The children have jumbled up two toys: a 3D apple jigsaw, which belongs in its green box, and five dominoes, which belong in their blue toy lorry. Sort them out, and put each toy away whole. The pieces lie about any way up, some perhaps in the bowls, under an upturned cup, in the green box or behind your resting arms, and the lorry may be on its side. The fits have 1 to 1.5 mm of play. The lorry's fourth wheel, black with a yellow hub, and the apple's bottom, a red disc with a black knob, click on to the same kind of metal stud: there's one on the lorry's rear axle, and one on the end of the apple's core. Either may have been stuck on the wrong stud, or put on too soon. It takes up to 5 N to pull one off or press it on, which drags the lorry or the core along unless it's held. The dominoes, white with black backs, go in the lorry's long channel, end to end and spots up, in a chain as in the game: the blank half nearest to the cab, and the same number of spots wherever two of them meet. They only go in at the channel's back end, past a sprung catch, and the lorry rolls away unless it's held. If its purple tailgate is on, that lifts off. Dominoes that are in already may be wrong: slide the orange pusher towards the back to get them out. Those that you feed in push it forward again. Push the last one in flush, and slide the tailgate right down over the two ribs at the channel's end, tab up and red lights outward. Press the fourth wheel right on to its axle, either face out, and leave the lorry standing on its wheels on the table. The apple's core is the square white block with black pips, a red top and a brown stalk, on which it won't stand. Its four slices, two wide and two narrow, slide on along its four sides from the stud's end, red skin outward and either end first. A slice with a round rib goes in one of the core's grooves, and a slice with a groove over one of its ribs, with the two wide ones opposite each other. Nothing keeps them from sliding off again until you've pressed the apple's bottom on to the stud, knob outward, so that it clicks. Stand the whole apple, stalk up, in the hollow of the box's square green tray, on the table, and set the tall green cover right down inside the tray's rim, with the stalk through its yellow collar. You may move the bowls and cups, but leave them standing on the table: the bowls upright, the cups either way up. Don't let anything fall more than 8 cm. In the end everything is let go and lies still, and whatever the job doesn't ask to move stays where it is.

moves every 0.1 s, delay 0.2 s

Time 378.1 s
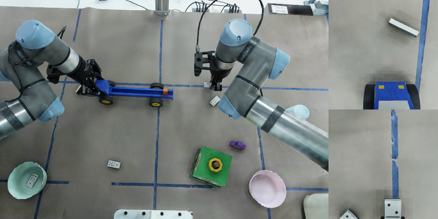C570 R548698349502600500504500600022 L440688339534594498502502600047

R497504500
R497504500
R497504499
R497503499
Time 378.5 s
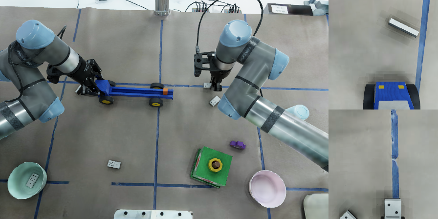C570 R548698349502600500504500600022 L440688339534594498502502600047

R497503499
R498503499
R498504499
R498504499
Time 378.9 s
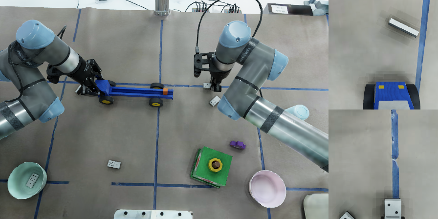C570 R548699349502600500504500600022 L440688339534594498502502600047

R498504499
R497504499
R497504499
R497504500
